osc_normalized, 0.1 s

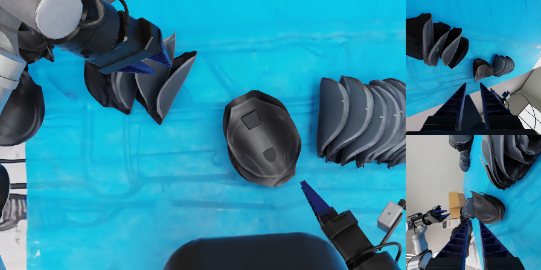R 230 -174 137, 88 36 -31, -24 -22 -95, 25. L 440 65 226, -3 -49 -87, 14 -86 49, 34. Camera 146 13 1132, 19 -1 -98, -7 -100 0

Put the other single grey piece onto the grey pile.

done
